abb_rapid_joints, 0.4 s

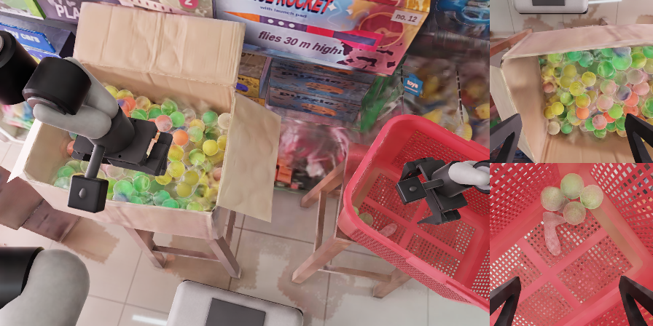R joints -31 60 -31 -78 -12 -34 -81, 432 -335 812, -15 26 -95, 86 50 0, 89. L joints 11 103 49 -141 29 -52 -92, 296 185 1033, -1 -5 -100, -1 100 -5, 89. Camera 115 -45 1558, 39 11 -91, 24 -97 -1
T_ROB_R: MoveAbsJ [-31.2,59.8,-30.7,-78.2,-12.3,-34.4,-81.2], vmax, fine, tool0;
T_ROB_R: g_MoveTo 89.3;
T_ROB_L: MoveAbsJ [10.6,103.4,49.0,-141.2,28.9,-51.5,-91.8], vmax, fine, tool0;
T_ROB_L: g_MoveTo 89.2;

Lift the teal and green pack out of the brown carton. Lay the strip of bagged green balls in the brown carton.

T_ROB_R: MoveAbsJ [-32.9,47.0,-35.1,-64.2,-18.3,-40.3,-80.4], vmax, fine, tool0;
T_ROB_R: g_MoveTo 89.0;
